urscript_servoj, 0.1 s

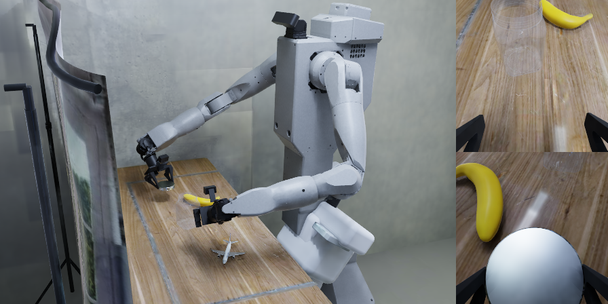R joints -48 -33 62 47 -16 25 84, 629 -197 82, -29 68 -68, 91 41 1, 82. L joints 15 38 -20 -77 8 -2 78, 558 231 117, 2 -85 -53, -100 -3 0, 89. Camera 1013 1698 936, -32 -88 -34, -94 34 0
servoj([-0.8415, -0.5717, 1.0791, 0.8267, -0.2773, 0.4321, 1.4691]) # right
rq_move(23) # right
servoj([0.2547, 0.6556, -0.3470, -1.3380, 0.1459, -0.0422, 1.3671]) # left
rq_move(2) # left

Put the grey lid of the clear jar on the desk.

servoj([-0.8358, -0.4863, 1.0980, 0.6683, -0.2584, 0.5415, 1.4588]) # right
rq_move(56) # right
servoj([0.3635, 0.7410, -0.4122, -1.2986, 0.0419, -0.1028, 1.4961]) # left
rq_move(1) # left
